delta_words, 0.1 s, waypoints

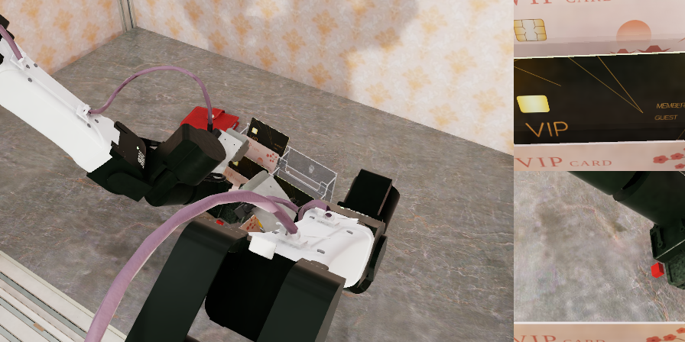R -16 526 432, -68 47 57, 64 0 76, 85. L -39 609 628, 55 57 62, 74 1 -67, 92. Camera 652, 0 68 74, 100 0 0

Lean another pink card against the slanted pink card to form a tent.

R right 0 tipaway 0 close 3 L right 1 up 1 away 1 tipright 1 open 1
